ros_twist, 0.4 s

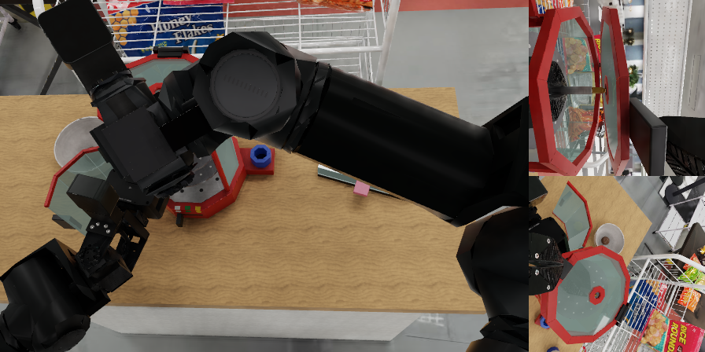R 466 5 329, 50 34 -80, 57 -82 0, 0. L 565 2 214, 96 -28 -1, -28 -96 0, 6. Camera 151 -204 851, 43 8 -90, 1 -100 -9

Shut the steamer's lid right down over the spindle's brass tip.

right_twist: {linear: {x: -0.008, y: 0.001, z: -0.025}, angular: {x: -0.01, y: 0.03, z: 0.04}}
right_gripper: {position: 0.000}
left_twist: {linear: {x: 0.000, y: 0.000, z: 0.000}, angular: {x: 0.00, y: 0.00, z: 0.00}}
left_gripper: {position: 0.000}
